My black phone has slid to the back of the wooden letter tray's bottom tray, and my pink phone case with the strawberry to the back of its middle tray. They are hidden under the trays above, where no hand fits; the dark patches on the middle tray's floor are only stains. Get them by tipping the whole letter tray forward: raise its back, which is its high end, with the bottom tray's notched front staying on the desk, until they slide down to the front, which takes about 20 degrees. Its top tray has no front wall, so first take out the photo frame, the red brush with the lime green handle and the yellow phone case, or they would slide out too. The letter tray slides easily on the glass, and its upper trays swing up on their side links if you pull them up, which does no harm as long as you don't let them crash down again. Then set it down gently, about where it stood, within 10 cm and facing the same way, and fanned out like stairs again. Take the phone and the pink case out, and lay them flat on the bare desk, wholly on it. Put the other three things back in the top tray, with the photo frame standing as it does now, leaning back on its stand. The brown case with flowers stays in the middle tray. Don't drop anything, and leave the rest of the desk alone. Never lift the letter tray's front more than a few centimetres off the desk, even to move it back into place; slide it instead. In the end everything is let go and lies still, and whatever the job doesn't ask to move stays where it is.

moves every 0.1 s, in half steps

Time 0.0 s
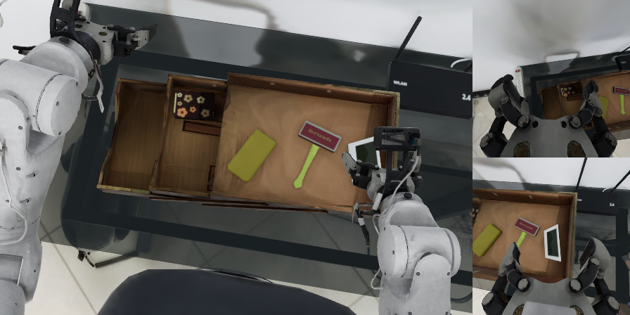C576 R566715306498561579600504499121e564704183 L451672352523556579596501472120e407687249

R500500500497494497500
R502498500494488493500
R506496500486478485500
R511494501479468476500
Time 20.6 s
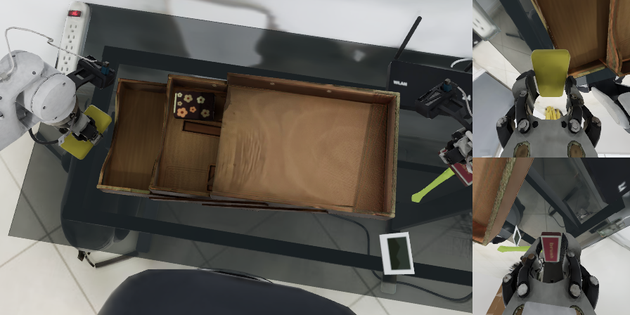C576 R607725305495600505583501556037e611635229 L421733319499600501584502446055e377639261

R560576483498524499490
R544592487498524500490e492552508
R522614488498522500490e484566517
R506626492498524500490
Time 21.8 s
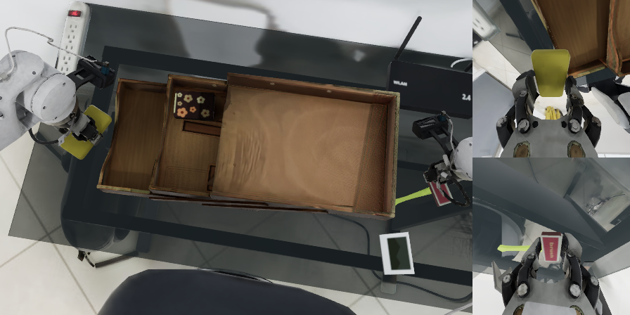C576 R615767303497600505595502530046e599658238 L421733319499600501584502446055e377639261

R500502500500500500517
hold
hold
hold
R496484499502494501500
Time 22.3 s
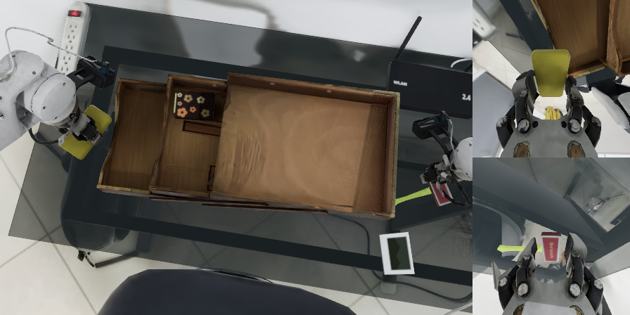C576 R614767303496600505595502531056e600657237 L421733319499600501584502446055e377639261

R491466496503488503500
R482426494508476508485
R472398489511464512484
R466380488512460515490
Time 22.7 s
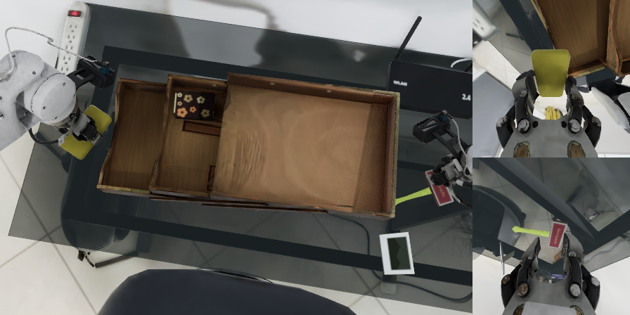C576 R610751300488599509586506550042e610647228 L421733319499600501584502446055e377639261

R459378486512460515500
R450388482514460515500e537468427
R438400477516458514500e530482430
R422420468514458515500
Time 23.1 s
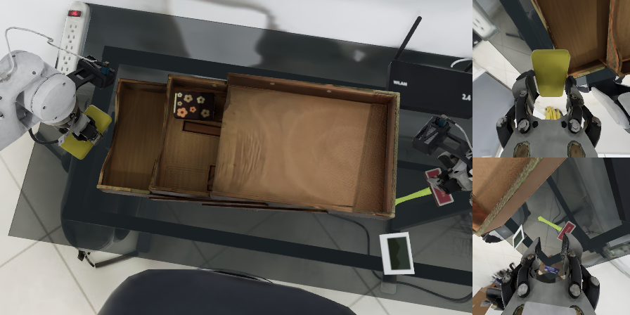C576 R598730295474596512566509574041e617640214 L421733319499600501584502446055e377639261

R411434461514458515500
R397448454514458515500
R390460450512458514500
R385464445512458514500
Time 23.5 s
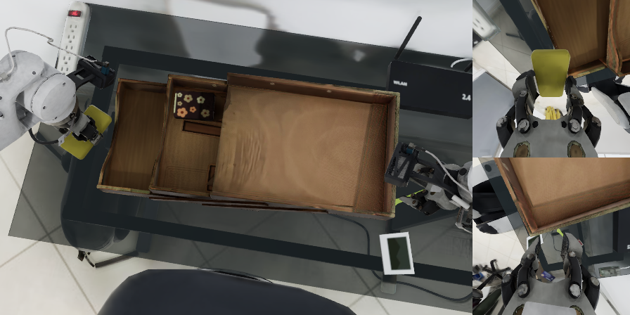C576 R577720285461591510539507592041e619639205 L421733319499600501584502446055e377639261

R385466445512458515500
R408492455512460515500
R434522467512462514500
R470522479503480505500
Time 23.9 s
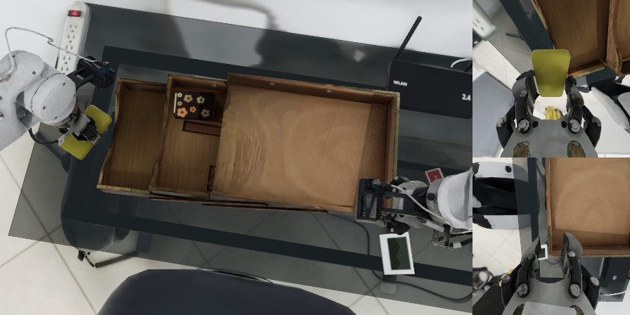C576 R560719277450587506513501599041e620640203 L421733319499600501584502446055e377639261

R489508490
hold
hold
hold
R500514500
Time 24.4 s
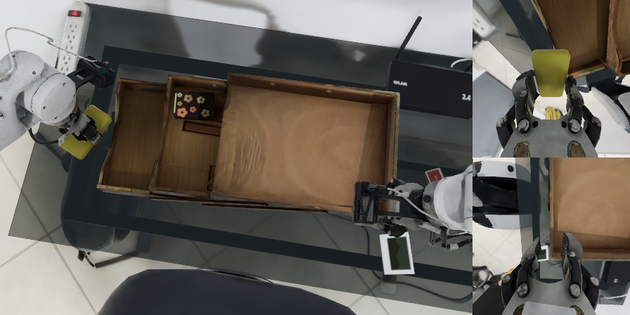C576 R559720277450587505512501599041e620640204 L421733319499600501584502446055e377639261

R500528500
R502544500
R501554498
R501550496
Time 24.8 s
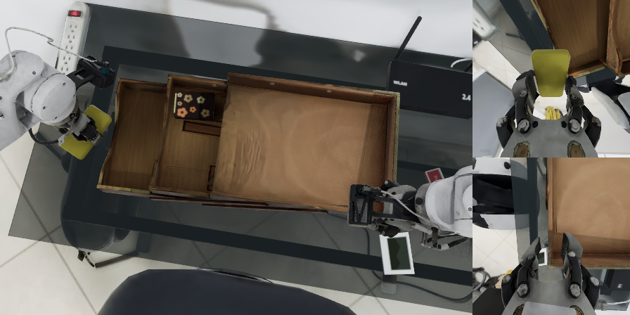C576 R559728277450586505511500599041e619642206 L421733319499600501584502446055e377639261

R501540496
R501526498
R501518498
R502510500500500500460
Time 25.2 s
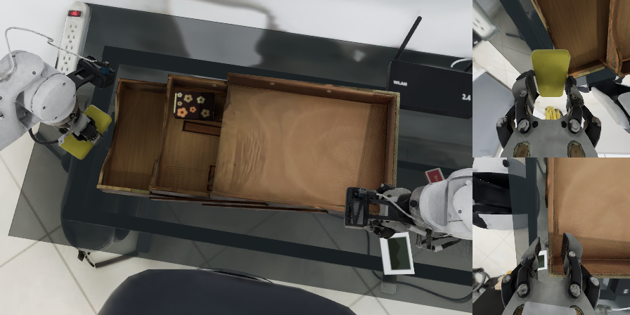C576 R559733277450586505511501599033e619644207 L421733319499600501584502446055e377639261

R502506500500500500460
R502502500498502500474
R502502500498502500492e501490504
R502502500500500500492
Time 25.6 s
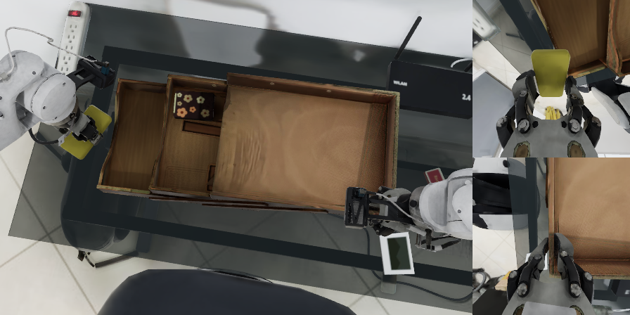C576 R559733277450586505512501599009e619643208 L421733319499600501584502446055e377639261

R502502500500500500492
hold
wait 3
R500490500500500498492
R498480500499500496492
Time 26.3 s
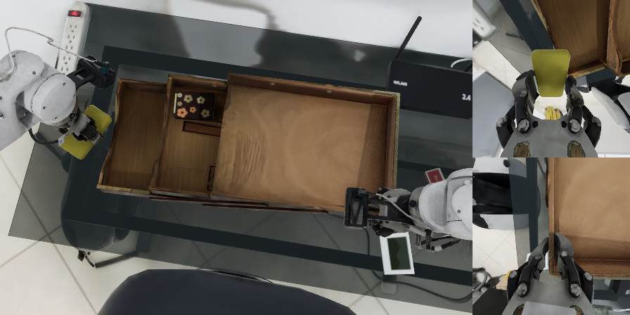C576 R559733276451587504512502599009e619642208 L421733319499600501584502446055e377639261

R490458502500500492492
R484438508501500489492
R474422511503498489492
R470414514503498487492
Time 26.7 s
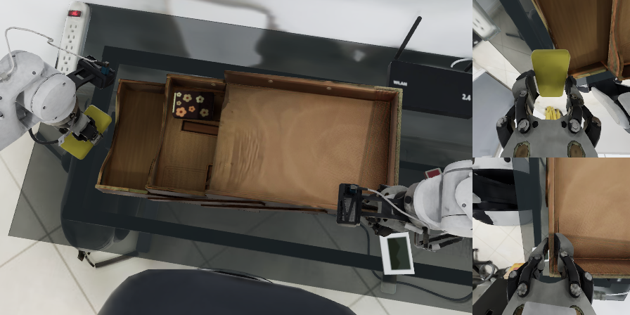C576 R557723276459591502513504599009e619639209 L421733319499600501584502446055e377639261

R465412515503498487492
R465412515505496486492
R462416514505496486492
R462418514503496487492
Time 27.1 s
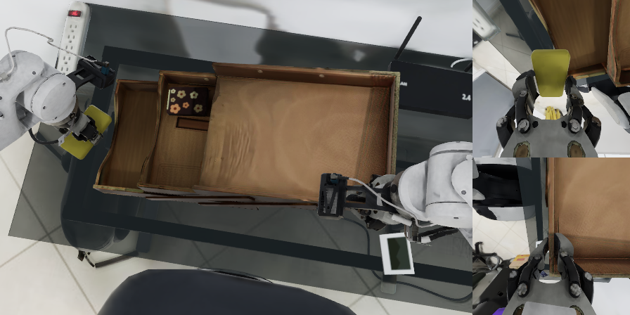C576 R550708277469595501513504599009e617633214 L421733319499600501584502446055e377639261

R466430513503498489492
R470440512504498491492
R475452508502498493492
R480458509503496495492
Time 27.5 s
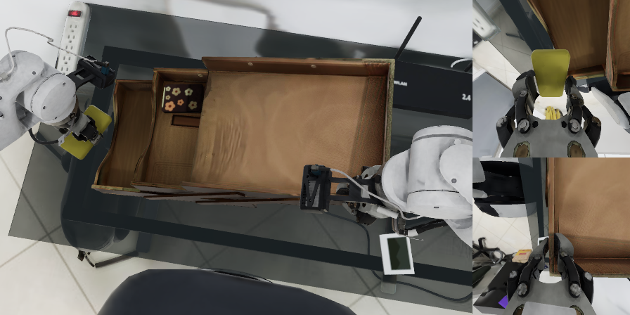C576 R545698278476597500513503599009e614628221 L421733319499600501584502446055e377639261

R482464509503498495492
R482466509503498495492
R482466509503498495492
R482466509503498495492e486460516
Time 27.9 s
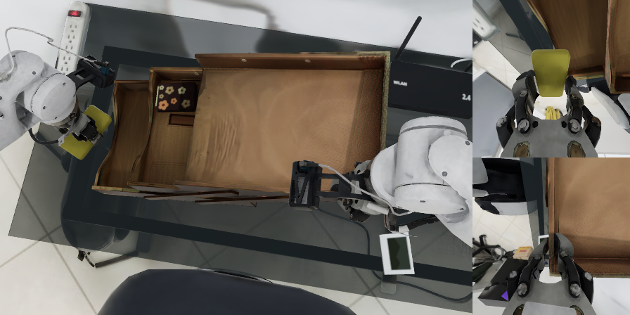C576 R542693278479598499513503599009e612624224 L421733319499600501584502446055e377639261

R485470508e486456510
R489474507503500497492
R493480506
R493482506503500497492
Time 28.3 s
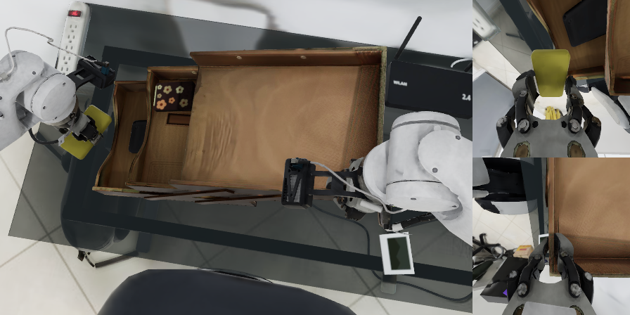C576 R540690278481598500513503599009e610618226 L421733319499600501584502446055e377639261

R495486505e494480501
R500490506e496482499
R501494504
R503498503502500501492
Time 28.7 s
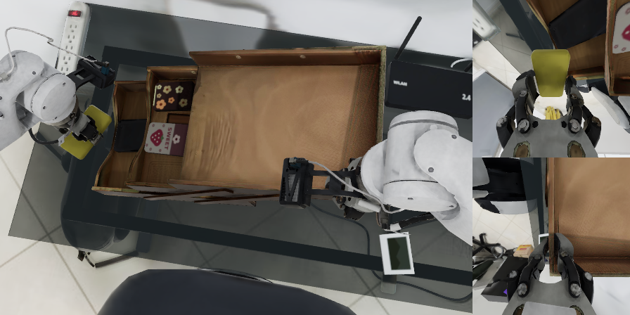C576 R540690279482598500513502599009e610617226 L421733319499600501584502446055e377639261

R507506502503498503492
R511512501501500506492
R518524499502500510492e514510476
R524536498503500512492e521520468
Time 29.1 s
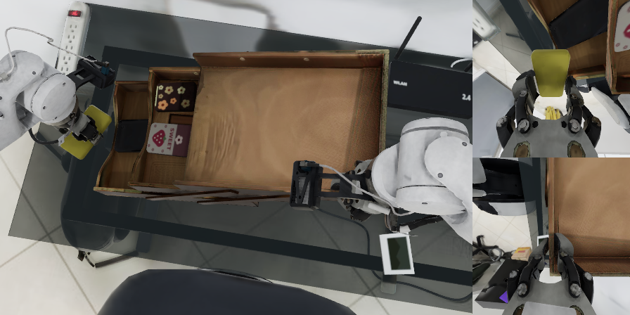C576 R544695279478597501512501599009e612619222 L421733319499600501584502446055e377639261

R530550496502500514492
R534562495502500516492
R535570493500502516492
R533572494500502516492
